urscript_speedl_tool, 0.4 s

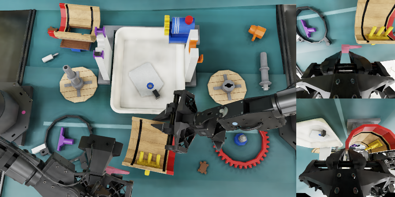R 16 682 147, -69 71 12, -19 -2 -98, 8. L -117 707 2, 5 98 21, 99 -1 -17, 25. Camera 785, -1 95 30, 100 1 0

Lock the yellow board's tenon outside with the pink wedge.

speedl(in_tool([0.000, 0.000, 0.000, 0.00, 0.00, 0.00]), a=5) # right
rq_move(255) # right
speedl(in_tool([0.016, 0.050, 0.017, 0.00, -0.01, -0.01]), a=5) # left
rq_move(202) # left
